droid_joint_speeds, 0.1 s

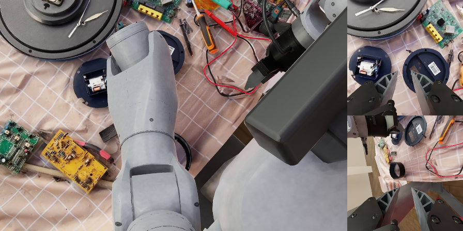R joints -133 -39 74 -106 81 35 3, 118 -149 183, 11 63 -76, -14 -75 -64, 26. L joints 74 -98 -49 -45 -35 45 26, 340 -40 54, 20 -7 -98, -31 -95 1, 29. Camera 87 112 1139, 11 -11 -99, -73 -68 0

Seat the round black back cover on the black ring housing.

[0.00, 0.00, 0.00, 0.00, 0.00, 0.00, 0.00, 0.68, -0.19, -0.13, 0.08, 0.57, 0.05, -0.33, -0.22, 0.67]
